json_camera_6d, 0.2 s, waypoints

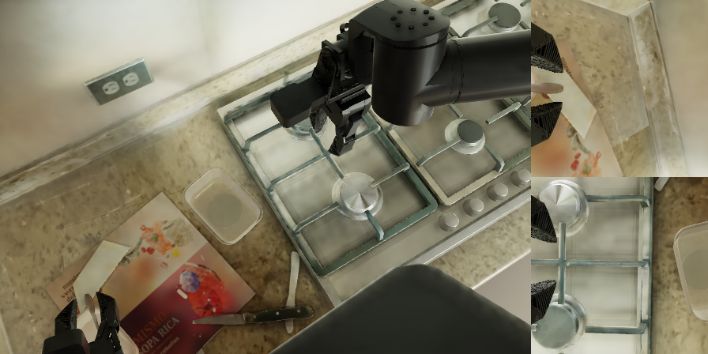R 115 -72 772, -4 40 92, -50 -80 33, 44. L -315 219 715, -38 -48 79, 92 -26 29, 35. Camera 814, 0 -37 -93
{"right": {"position": [0.115, -0.072, 0.772], "rotation": [-0.867, 0.442, -0.228, -0.496, -0.804, 0.327], "gripper": 0.044}, "left": {"position": [-0.315, 0.219, 0.715], "rotation": [-0.069, -0.839, -0.539, 0.921, -0.261, 0.289], "gripper": 0.035}}

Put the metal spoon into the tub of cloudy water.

{"right": {"position": [0.115, -0.072, 0.772], "rotation": [-0.867, 0.442, -0.229, -0.496, -0.805, 0.326], "gripper": 0.045}, "left": {"position": [-0.315, 0.220, 0.723], "rotation": [-0.074, -0.838, -0.541, 0.921, -0.266, 0.284], "gripper": 0.034}}
